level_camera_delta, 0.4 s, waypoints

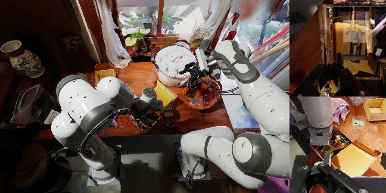R 207 734 533, -75 66 -4, -5 0 100, 88. L 27 1047 434, 1 100 1, -71 0 71, 54. Camera 1105, 0 87 50, 100 0 0

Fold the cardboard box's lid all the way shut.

R500500500500500500501 L499457503497497500501
